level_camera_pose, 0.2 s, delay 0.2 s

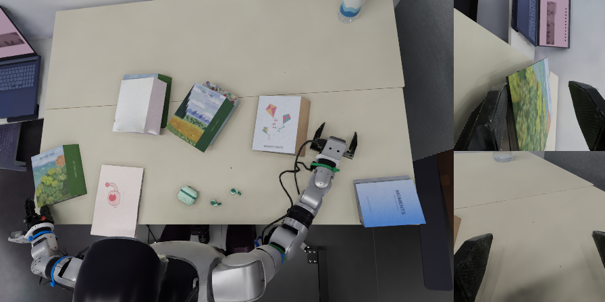R 200 835 216, 39 21 90, 92 -5 -38, 82. L -741 829 13, -55 28 79, -6 -95 30, 49. Camera 870, -15 97 19, 99 15 0
R550709304539521590592495462082 L315707253445528579494405530049

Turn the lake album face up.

L314708254446529579494405531000
